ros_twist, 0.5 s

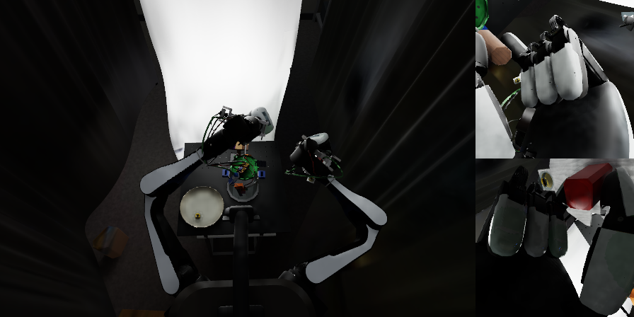R 451 -336 214, -4 -4 -100, -88 47 2, 26, tips 39 97 69, 43 48 76, 23 76 1, 39 72 -12, 53 71 -25. L 454 -25 391, -13 11 -99, 68 -72 -17, 17, tips 33 -94 75, 36 -54 81, 15 -76 10, 30 -76 -4, 44 -76 -15. Camera -127 35 1157, 54 -3 -84, -4 -100 1

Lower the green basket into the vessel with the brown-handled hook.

right_twist: {linear: {x: 0.000, y: 0.000, z: 0.000}, angular: {x: 0.00, y: 0.00, z: 0.00}}
right_gripper: {position: 0.000}
right_thumb: {thumb_x: 0.000, thumb_y: 0.000, thumb_z: 0.000}
right_index: {index_x: 0.000, index_y: 0.000, index_z: 0.000}
right_middle: {middle_x: 0.000, middle_y: 0.000, middle_z: 0.000}
right_ring: {ring_x: 0.000, ring_y: 0.000, ring_z: 0.000}
right_little: {little_x: 0.000, little_y: 0.000, little_z: 0.000}
left_twist: {linear: {x: 0.000, y: 0.001, z: -0.058}, angular: {x: 0.00, y: 0.00, z: 0.00}}
left_gripper: {position: 0.000}
left_thumb: {thumb_x: 0.000, thumb_y: 0.000, thumb_z: 0.000}
left_index: {index_x: 0.000, index_y: 0.000, index_z: 0.000}
left_middle: {middle_x: 0.000, middle_y: 0.000, middle_z: 0.000}
left_ring: {ring_x: 0.000, ring_y: 0.000, ring_z: 0.000}
left_little: {little_x: 0.000, little_y: 0.000, little_z: 0.000}
